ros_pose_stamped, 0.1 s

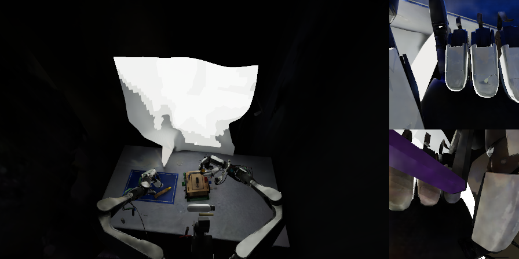R 429 -44 250, -51 73 44, -84 -54 -7, 23, tips 43 97 69, 47 47 75, 26 76 6, 41 75 -7, 54 72 -21. L 455 238 43, 18 -82 -55, 87 39 -29, 36, tips 45 -102 69, 44 -40 71, 25 -71 7, 30 -78 -18, 50 -69 -22. Camera -42 23 1209, 64 -3 -77, -3 -100 1
right_pose: {position: {x: 0.4293, y: -0.0443, z: 0.2498}, orientation: {x: -0.476, y: 0.226, z: 0.738, w: 0.422}}
right_gripper: {position: 0.0235}
right_thumb: {thumb_x: 0.0435, thumb_y: 0.0967, thumb_z: 0.0687}
right_index: {index_x: 0.0465, index_y: 0.0467, index_z: 0.0748}
right_middle: {middle_x: 0.0260, middle_y: 0.0757, middle_z: 0.0065}
right_ring: {ring_x: 0.0407, ring_y: 0.0746, ring_z: -0.0075}
right_little: {little_x: 0.0543, little_y: 0.0722, little_z: -0.0213}
left_pose: {position: {x: 0.4547, y: 0.2383, z: 0.0429}, orientation: {x: 0.421, y: 0.773, z: -0.358, w: 0.312}}
left_gripper: {position: 0.0361}
left_thumb: {thumb_x: 0.0447, thumb_y: -0.1015, thumb_z: 0.0688}
left_index: {index_x: 0.0445, index_y: -0.0398, index_z: 0.0712}
left_middle: {middle_x: 0.0254, middle_y: -0.0711, middle_z: 0.0067}
left_ring: {ring_x: 0.0299, ring_y: -0.0778, ring_z: -0.0176}
left_little: {little_x: 0.0504, little_y: -0.0689, little_z: -0.0217}

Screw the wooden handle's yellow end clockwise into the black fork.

right_pose: {position: {x: 0.4292, y: -0.0442, z: 0.2498}, orientation: {x: -0.476, y: 0.226, z: 0.738, w: 0.422}}
right_gripper: {position: 0.0000}
right_index: {index_x: 0.0465, index_y: 0.0468, index_z: 0.0747}
left_pose: {position: {x: 0.4301, y: 0.2618, z: 0.0432}, orientation: {x: 0.432, y: 0.803, z: -0.279, w: 0.301}}
left_gripper: {position: 0.0421}
left_thumb: {thumb_x: 0.0448, thumb_y: -0.1014, thumb_z: 0.0687}
left_index: {index_x: 0.0445, index_y: -0.0400, index_z: 0.0711}
left_ring: {ring_x: 0.0300, ring_y: -0.0778, ring_z: -0.0176}
